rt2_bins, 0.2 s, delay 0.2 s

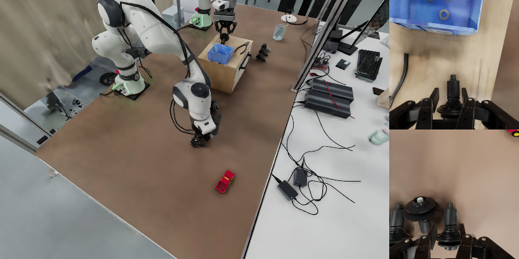R 611 -707 61, 0 0 -100, 23 -97 0, 41. L 440 -50 262, 1 0 -100, -98 -19 -1, 42. Camera 845 -1142 858, -29 49 -82, 87 49 -2

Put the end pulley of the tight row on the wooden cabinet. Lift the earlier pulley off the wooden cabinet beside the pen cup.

0 128 128 124 128 128 128 132 128 128 124 127 128 129 133
